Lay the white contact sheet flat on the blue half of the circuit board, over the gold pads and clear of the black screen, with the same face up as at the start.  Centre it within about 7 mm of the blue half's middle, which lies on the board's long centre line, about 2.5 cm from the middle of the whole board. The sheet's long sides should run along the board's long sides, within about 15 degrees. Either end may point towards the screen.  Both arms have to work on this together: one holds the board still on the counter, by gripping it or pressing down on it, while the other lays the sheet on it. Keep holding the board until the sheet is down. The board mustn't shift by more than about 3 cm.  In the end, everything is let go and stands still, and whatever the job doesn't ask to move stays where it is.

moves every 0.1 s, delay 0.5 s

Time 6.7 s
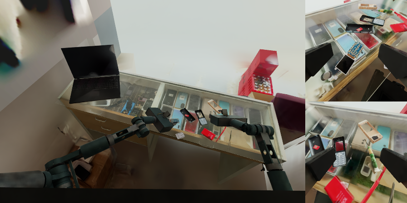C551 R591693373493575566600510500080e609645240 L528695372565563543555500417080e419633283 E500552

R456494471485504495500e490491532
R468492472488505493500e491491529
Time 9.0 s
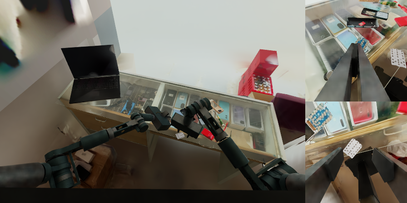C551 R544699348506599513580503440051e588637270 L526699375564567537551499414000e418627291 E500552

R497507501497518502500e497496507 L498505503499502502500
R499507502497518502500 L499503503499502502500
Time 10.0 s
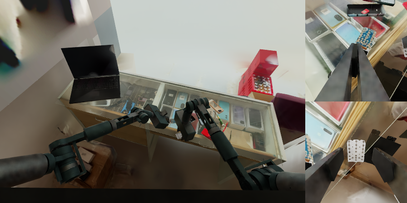C551 R542707349501600500530500405051e579634272 L523704377561573531545500411000e423622296 E500552

L499502500
R500502500e508500503 L498503499
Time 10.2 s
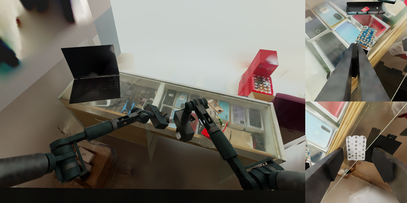C551 R541708349500600500530500405051e580634273 L523706377561573530545500411000e424621296 E500552

R500503500e510500503 L497504499
R502502501 L497504499
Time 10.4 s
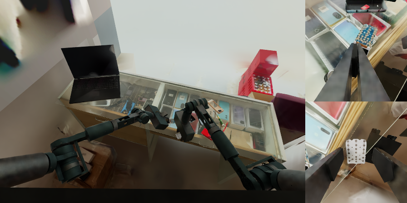C551 R541709349500600500530500405051e581634274 L524706377561573530545500411000e424621297 E500552

R501502500 L498503498
R501502500 L498504498
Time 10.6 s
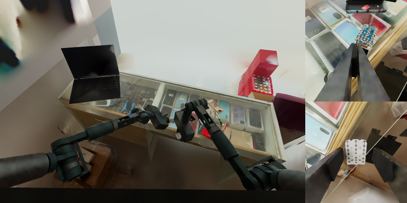C551 R541709349500600500530500405051e582634274 L524706377561573531545500411000e424621297 E500552

R500502500 L497505498
R500503500 L497504498
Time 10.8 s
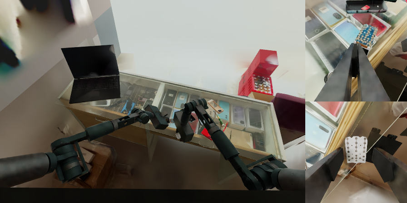C551 R541710349500600500530500405051e582633275 L524706377561573531545500411000e424621297 E500552

R500503500e507500502 L497505498
Re506500502 L497504498
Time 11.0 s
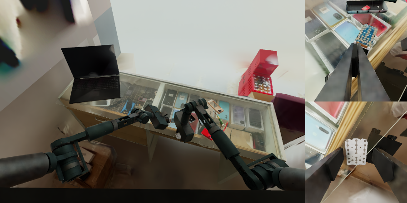C551 R541710349500600500530500405051e583633275 L523706377562572531545500411000e424621296 E500552

R502501501 L498503499
L498502499
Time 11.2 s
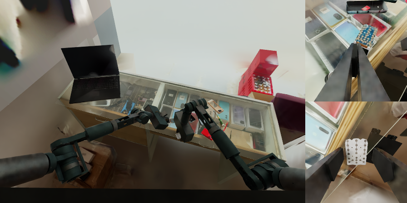C551 R541710349500600500529500404051e583633275 L524706377562572531545500411000e424621296 E500552

L499502498
L498503498
